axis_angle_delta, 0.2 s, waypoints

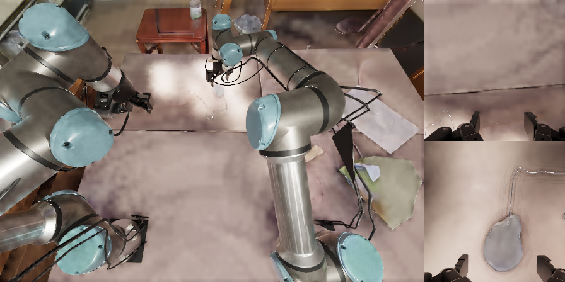R 758 -5 63, 0 0 -100, -50 87 0, 88. L 410 265 297, 21 -2 -98, 9 100 0, 61. Camera 80 12 756, 43 2 -90, 2 -100 -1

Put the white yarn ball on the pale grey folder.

right position: 0.0 0.3 -1.7; rotation: 0.14 -0.80 -0.58 0.3
left position: -0.1 0.1 0.0; rotation: 0.41 0.04 0.91 0.2; gripper: 6.1
